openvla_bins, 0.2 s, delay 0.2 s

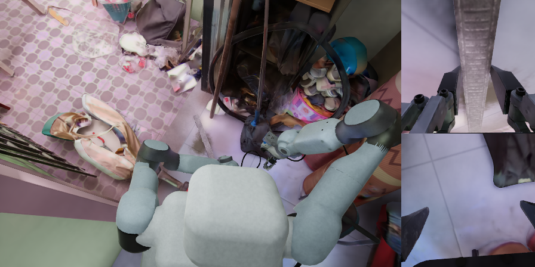R 342 134 1263, 0 34 94, 63 -73 27, 101. L 72 157 1416, -17 -2 98, -95 28 -16, 32. Camera 1427, 1 -35 -94

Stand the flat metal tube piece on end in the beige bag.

128 128 128 128 128 128 255 104 116 104 117 120 150 0
